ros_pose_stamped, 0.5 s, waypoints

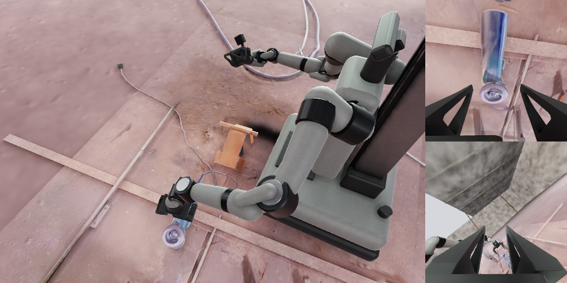R 513 -254 374, 46 74 50, 75 -2 -66, 39. L 407 415 140, -3 -4 -100, -98 -18 4, 90. Camera 100 756 1145, 27 -55 -79, -90 -44 0
right_pose: {position: {x: 0.5125, y: -0.2542, z: 0.3738}, orientation: {x: -0.500, y: -0.038, z: -0.511, w: 0.698}}
right_gripper: {position: 0.0391}
left_pose: {position: {x: 0.4075, y: 0.4153, z: 0.1395}, orientation: {x: 0.769, y: -0.639, z: 0.002, w: 0.027}}
left_gripper: {position: 0.0899}

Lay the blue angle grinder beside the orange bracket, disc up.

right_pose: {position: {x: 0.5125, y: -0.2541, z: 0.3738}, orientation: {x: -0.501, y: -0.038, z: -0.511, w: 0.698}}
right_gripper: {position: 0.0400}
left_pose: {position: {x: 0.4155, y: 0.4048, z: 0.0777}, orientation: {x: 0.767, y: -0.642, z: 0.004, w: 0.021}}
left_gripper: {position: 0.0900}
